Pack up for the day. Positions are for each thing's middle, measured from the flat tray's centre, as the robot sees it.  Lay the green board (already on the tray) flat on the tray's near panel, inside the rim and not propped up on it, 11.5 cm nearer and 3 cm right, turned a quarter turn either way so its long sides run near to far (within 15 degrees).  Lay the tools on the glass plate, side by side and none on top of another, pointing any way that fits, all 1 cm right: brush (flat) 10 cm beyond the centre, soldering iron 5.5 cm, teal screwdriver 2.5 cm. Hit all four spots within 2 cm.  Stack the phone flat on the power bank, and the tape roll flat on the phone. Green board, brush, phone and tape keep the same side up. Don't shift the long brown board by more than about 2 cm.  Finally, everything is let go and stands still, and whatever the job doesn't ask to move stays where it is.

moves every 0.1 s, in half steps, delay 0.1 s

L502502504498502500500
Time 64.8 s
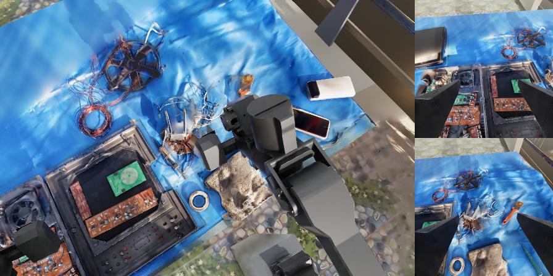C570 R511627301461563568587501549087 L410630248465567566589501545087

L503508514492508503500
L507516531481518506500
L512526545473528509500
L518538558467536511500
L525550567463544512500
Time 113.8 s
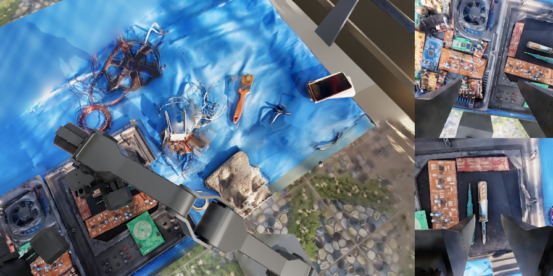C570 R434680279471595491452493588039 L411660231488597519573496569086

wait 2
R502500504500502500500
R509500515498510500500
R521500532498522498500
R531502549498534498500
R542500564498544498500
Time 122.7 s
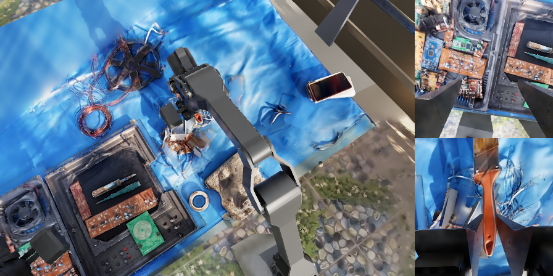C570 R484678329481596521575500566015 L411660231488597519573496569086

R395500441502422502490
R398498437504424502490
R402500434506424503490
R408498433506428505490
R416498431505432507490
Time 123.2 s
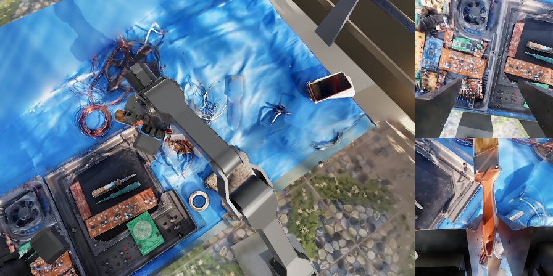C570 R459679313469595507518499598015 L411660231488597519573496569086

R426498432505438507490
R434500435505442507490
R443498442505448507490
R453496449505456507490
R464498458503466506490
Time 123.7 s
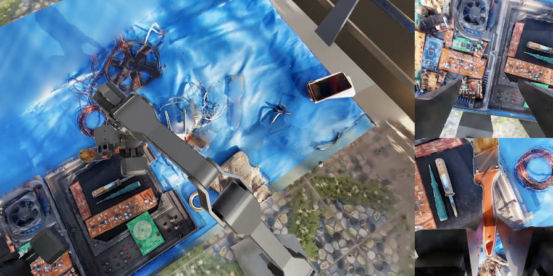C570 R443678298463593493471495595015 L411660231488597519573496569086

R473498467504476504490
R486500482502486502490
R495500493
hold
hold
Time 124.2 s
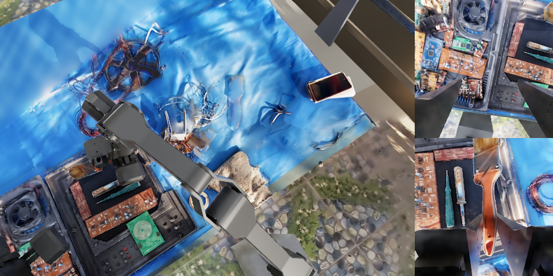C570 R440678294462592490460493591015 L411660231488597519573496569086

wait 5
R500510500
R498520500498500498490
R500528498496500496490
R498526496496500496490
R498526496496500496490
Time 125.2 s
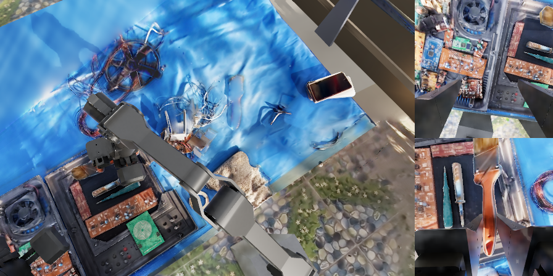C570 R440682294463592488460495591015 L411660231488597519573496569086

R498526496496500496490
R498526496
R500526498496500496490
R500526498
R500526498498500496490
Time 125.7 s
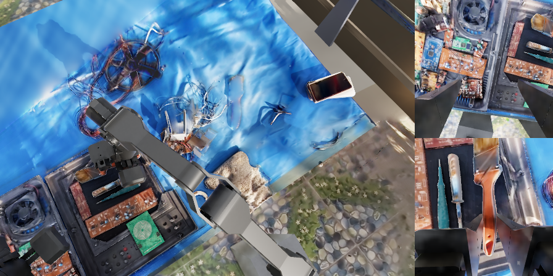C570 R440689293466593486460500592015 L411660231488597519573496569086

R498518498
R500512500
R500510500
R500512498
R500510500
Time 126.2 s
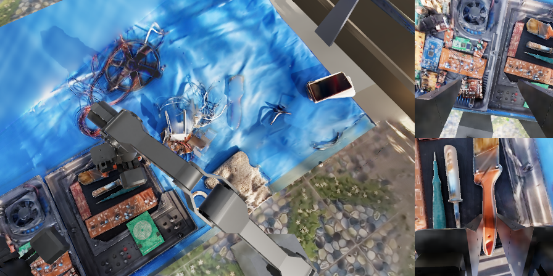C570 R440692293467593486460500592015 L411660231488597519573496569086

R500506498498500500520
R500502498498500500520
R500502498500498500518
hold
hold
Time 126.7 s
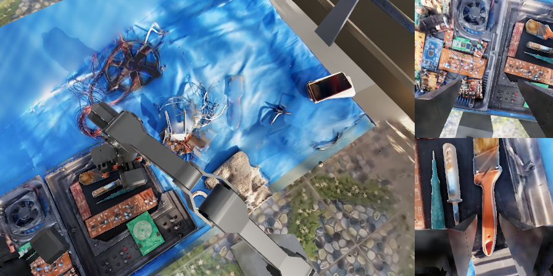C570 R440693293467593485459500591032 L411660231488597519573496569086

hold
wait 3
R498492500
R500488500
R500480500
R500478500
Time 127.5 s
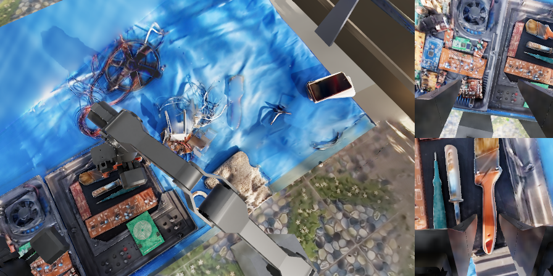C570 R440691292467593485459500591033 L411660231488597519573496569086

R500474502502500502540
R500474500504500504540
R500474500504500504527
R502476500502500504505
R500484502
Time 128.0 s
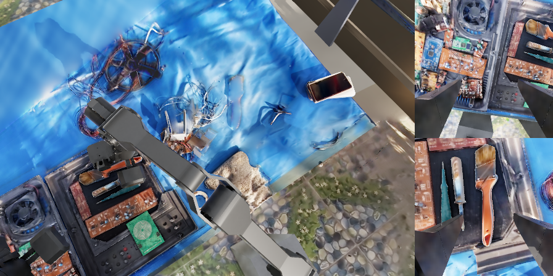C570 R440685293465593487459498591075 L411660231488597519573496569086

R500492500
hold
hold
hold
R502498500
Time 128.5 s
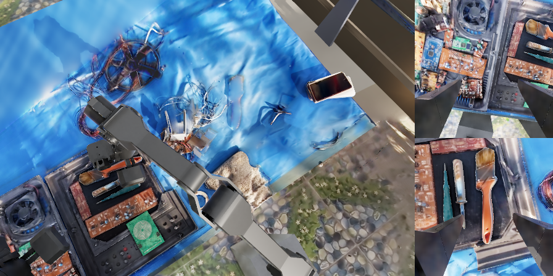C570 R440684293464593487459498591074 L411660231488597519573496569086

R510496499
R522494496500498498500
R537490496
R551490493500496498500
R562492486500494498500
R570492481500492498500
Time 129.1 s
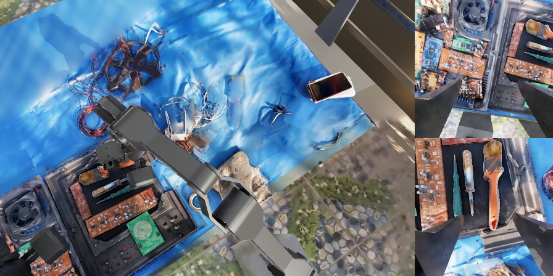C570 R450682290466593486457498590074 L411660231488597519573496569086

R577494476498492498500
R583498470498492498500
R588502463498492498500
R589506457498492498500
R587510452498492498500
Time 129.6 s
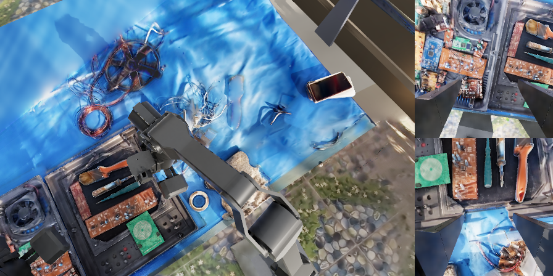C570 R471680282469593482450500587074 L411660231488597519573496569086

R585512450500494498500
R581516450498494498500
R573518451498494500500
R563518456
R550516463500496500500
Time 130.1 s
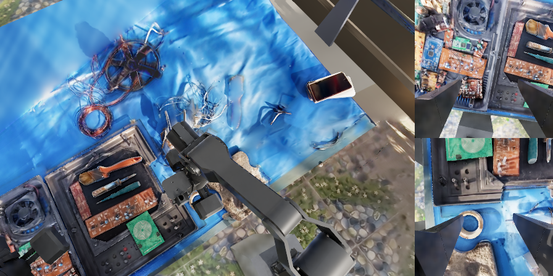C570 R490683269470593479446501584074 L411660231488597519573496569086

R537514472
R522508482
R509504493
hold
hold
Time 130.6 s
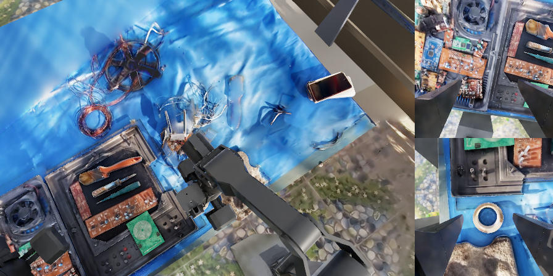C570 R495685265470593479445501583074 L411660231488597519573496569086

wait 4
R500508500498498504500
R500516504495498506500
R502522504495498506500
R502522502495498506500
R500522500
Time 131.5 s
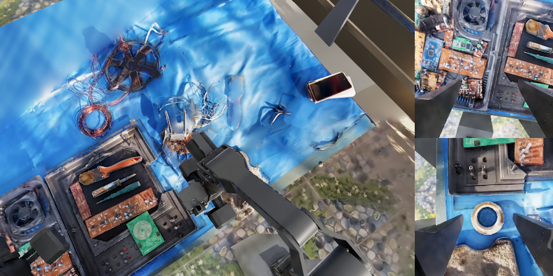C570 R495689266467591476444502583074 L411660231488597519573496569086

R500522500
R500520500
R500516500
R500512500
R498510500
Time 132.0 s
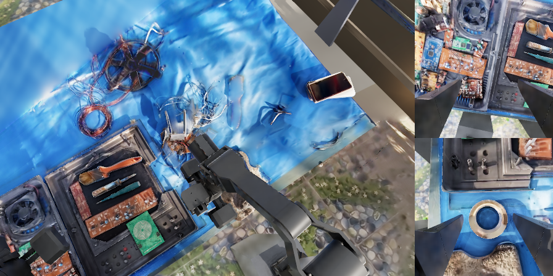C570 R495693266466591475444501583074 L411660231488597519573496569086

R500506500500500498460
R500504500500500500460
R500502500500500500475
R500502500498500500484
R500500500500502498484
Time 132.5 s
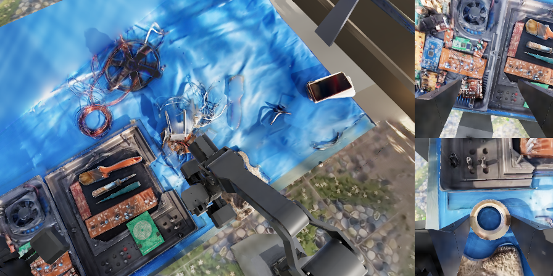C570 R495693266466591475444501583051 L411660231488597519573496569086

R500500502500500500484
R500496500
R502488500
R500478500
R500470500
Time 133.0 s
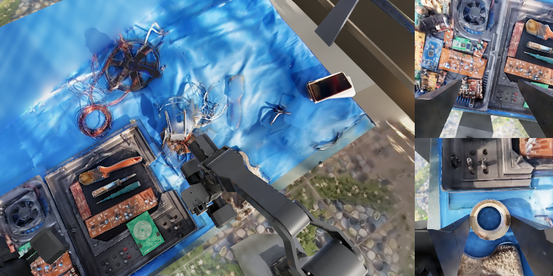C570 R495692266466591475444502583051 L411660231488597519573496569086

R498480500
R500480500
R500476500
R500480500
R500480500
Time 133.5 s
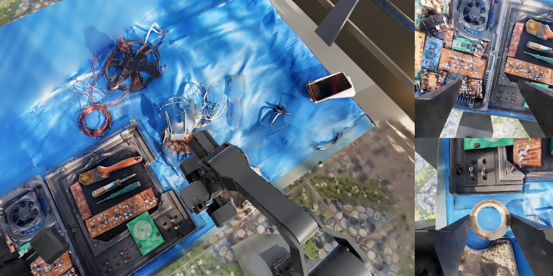C570 R495686266466591475444502583051 L411660231488597519573496569086

R500474500
R498480500
R500482498
R500474500
R498480500
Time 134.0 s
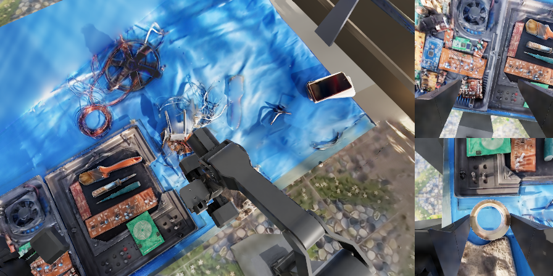C570 R495681266466591475444501583051 L411660231488597519573496569086

R498492500
hold
hold
hold
R501498508500504498490
R503496532500516498490
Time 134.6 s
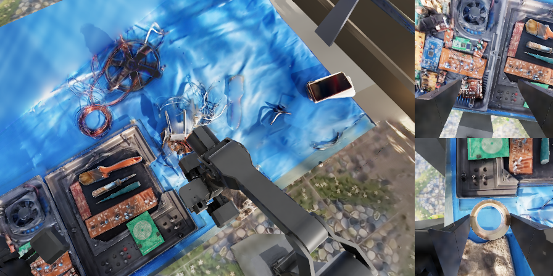C570 R495680266466591475444502583051 L411660231488597519573496569086

R507494569500530496490
R514488604502546496490
R527486633502558496490
R547486657500570496490
R571488674500578496490
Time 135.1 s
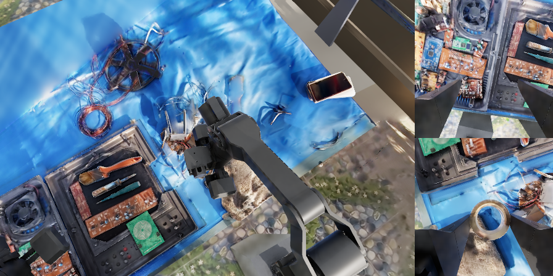C570 R500678294463592491483502598051 L411660231488597519573496569086

R600490683502586496490
R629492682500592496490
R657494677500594498490
R681498659502594500490
R699504637504594502490
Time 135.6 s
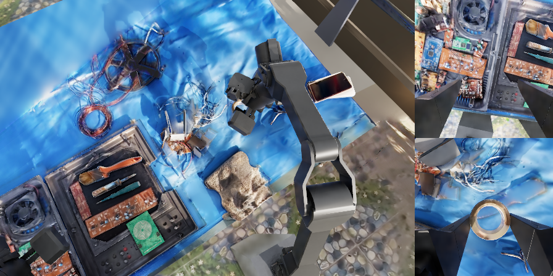C570 R534677338470593520558501581051 L411660231488597519573496569086

R708506609504590504490
R709506583506584505490
R699508558506576503490
R677508536506566503490
R647508519506554503490
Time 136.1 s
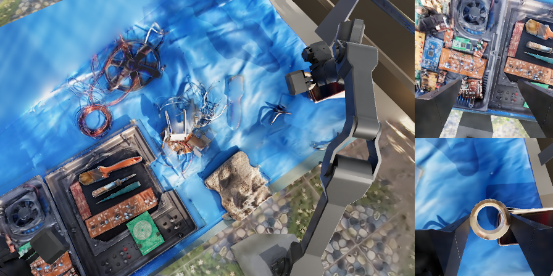C570 R584679357490592539597500524051 L411660231488597519573496569086

R610508507504540504490
R564506502502524502490
R526502501502510500490
R504500500
hold
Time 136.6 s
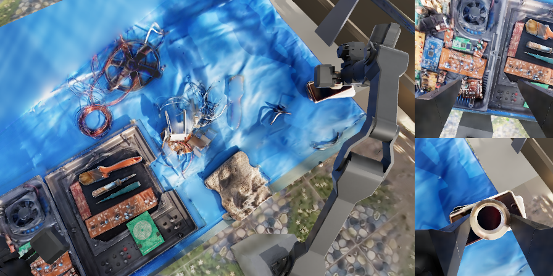C570 R599681358497591542600501504051 L411660231488597519573496569086

hold
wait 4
R500508498498500502490
R496514498
R498514500496500502490
R498518498
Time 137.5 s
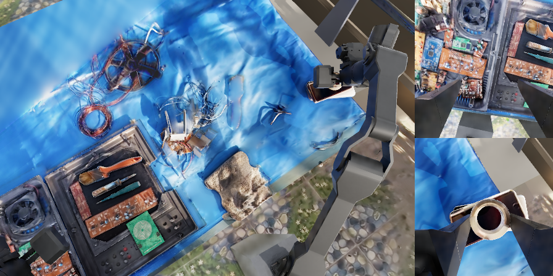C570 R599683358496591541600502505051 L411660231488597519573496569086

R500514500
R500518500
R500512500
R500508500
R500504502500500500521
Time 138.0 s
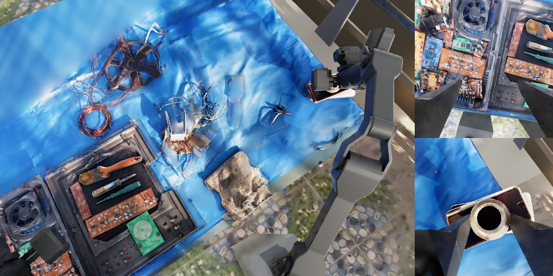C570 R598686358496592540600502505051 L411660231488597519573496569086

R500504500498500500521
R500502498498500500517
hold
hold
hold
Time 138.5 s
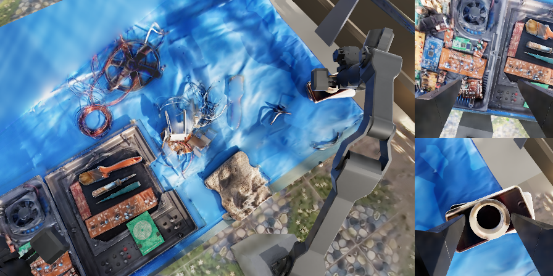C570 R598686358496592539600502505070 L411660231488597519573496569086

hold
R500494500
R500488500
R502480500502500500500
R500478500
R500476500504500498516
R500474500504500498516
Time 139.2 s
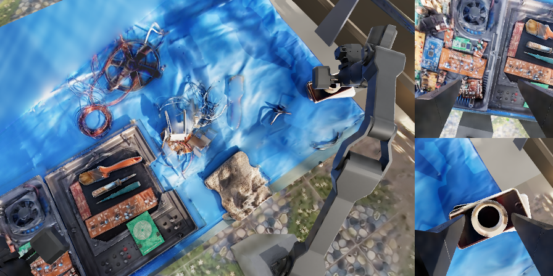C570 R598682358496591541600502505080 L411660231488597519573496569086

R500476498504500498506
R500476498
R498484500
R500494502
hold
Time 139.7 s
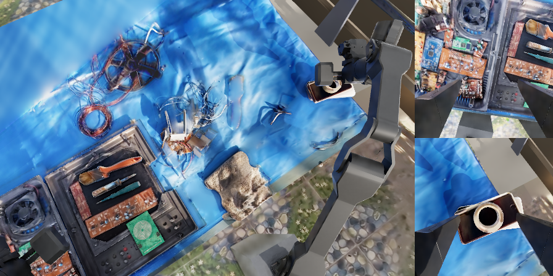C570 R598677358497590543600501505085 L411660231488597519573496569086

hold
R497476486
R486426456
R477390429
R476406435
R489458465
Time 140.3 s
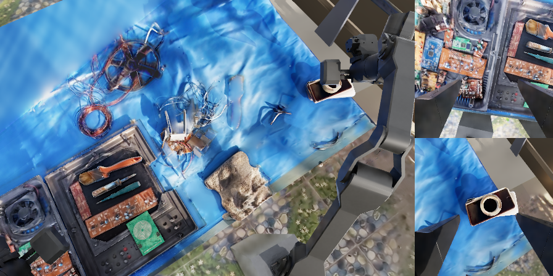C570 R595659348497590543600501504085 L411660231488597519573496569086

R497496492
R500504500
hold
hold
hold
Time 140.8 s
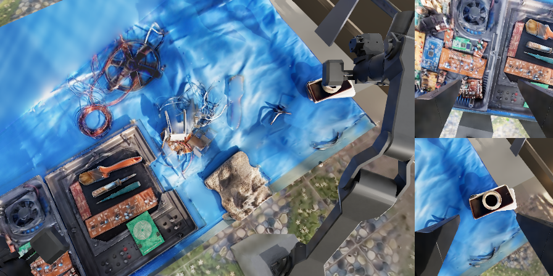C570 R594659347497590543600501504085 L411660231488597519573496569086

hold
hold
hold
hold
hold
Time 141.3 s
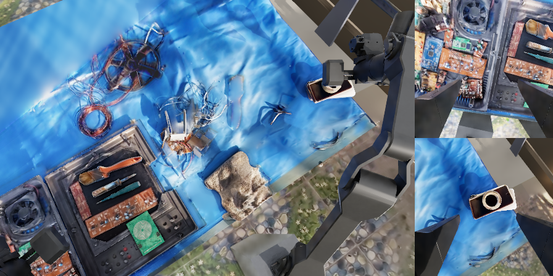C570 R595659347497590543600501505085 L411660231488597519573496569086

hold
hold
hold
hold
hold
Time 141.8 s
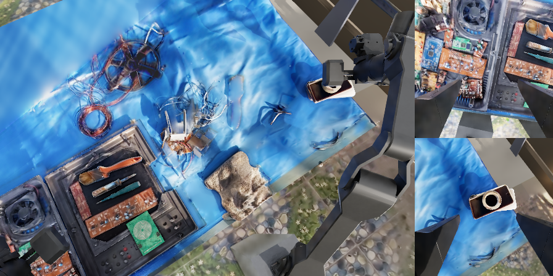C570 R595659347497590543600501505085 L411660231488597519573496569086

done
